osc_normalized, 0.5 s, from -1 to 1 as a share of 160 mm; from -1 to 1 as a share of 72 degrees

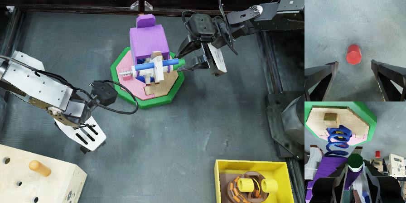R 123 -103 139, -11 73 -67, -97 -23 -9, 26. L -65 139 57, 0 -2 -100, -66 -75 2, 49. Camera -261 -11 699, 44 -4 -90, 1 -100 5

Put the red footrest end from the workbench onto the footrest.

[0.000, 0.000, 0.000, 0.000, 0.000, 0.000, 1.00, 0.003, 0.014, -0.206, 0.008, 0.001, 0.000, -0.68]
